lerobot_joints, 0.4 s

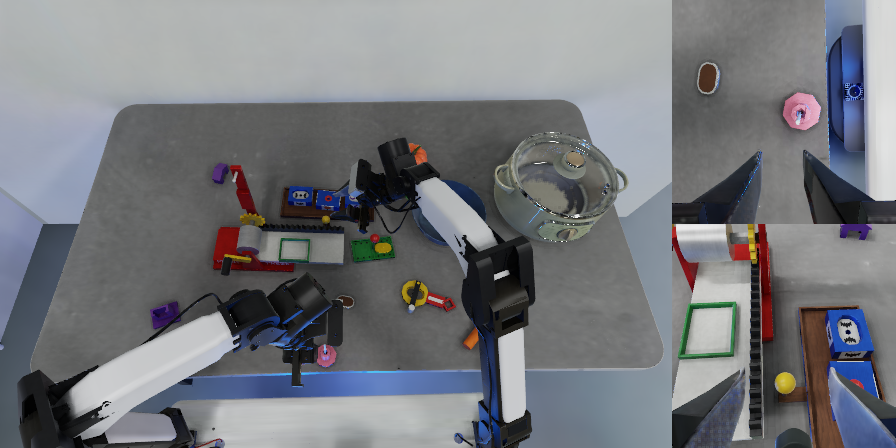R joints 21 127 106 -38 -43 -51, 467 -13 121, 10 77 -63, 99 -14 -1, 50. L joints -58 80 69 -60 0 36, 170 42 151, 11 -27 -96, -99 3 -12, 25. Camera -2 3 914, 47 -1 -88, -3 -100 0
{"right_j1.pos": 20.8, "right_j2.pos": 126.8, "right_j3.pos": 106.4, "right_j4.pos": -38.0, "right_j5.pos": -43.5, "right_j6.pos": -50.7, "right_grip.pos": 56, "left_j1.pos": -58.0, "left_j2.pos": 80.4, "left_j3.pos": 68.7, "left_j4.pos": -59.6, "left_j5.pos": -0.2, "left_j6.pos": 35.5, "left_grip.pos": 28}

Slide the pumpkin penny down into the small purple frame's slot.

{"right_j1.pos": 22.7, "right_j2.pos": 112.1, "right_j3.pos": 81.2, "right_j4.pos": -25.1, "right_j5.pos": -40.6, "right_j6.pos": -47.1, "right_grip.pos": 43, "left_j1.pos": -52.3, "left_j2.pos": 70.7, "left_j3.pos": 57.8, "left_j4.pos": -48.9, "left_j5.pos": 4.0, "left_j6.pos": 48.9, "left_grip.pos": 39}
